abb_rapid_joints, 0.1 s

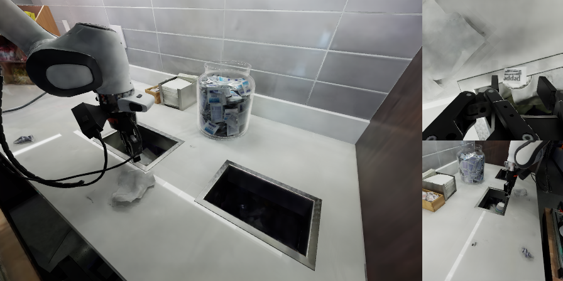R joints -20 5 2 -144 0 149 -5, 435 -142 24, -3 1 -100, 25 97 1, 50. Camera 231 -575 399, 67 44 -60, 57 -82 3
MoveAbsJ [-20.5,5.2,2.1,-144.2,0.0,148.6,-4.9], vmax, fine, tool0;
g_MoveTo 50.3;

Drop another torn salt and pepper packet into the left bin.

MoveAbsJ [-20.7,3.2,2.0,-146.7,-0.1,150.9,-5.2], vmax, fine, tool0;
g_MoveTo 49.6;
